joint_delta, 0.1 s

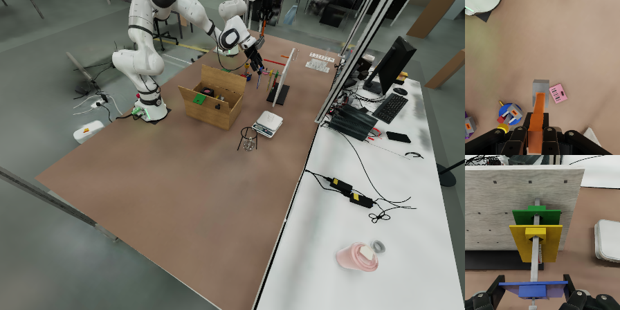R joints -69 -46 116 -112 19 161 41, 502 12 208, 66 7 -75, 13 -99 2, 75. L joints -26 -42 6 -149 2 111 -146, 328 416 336, 6 -8 -100, 82 57 1, 15. Camera 847 -1159 868, -23 55 -81, 88 47 7

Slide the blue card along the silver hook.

R565517468454504491523460 L500500500500500500500485
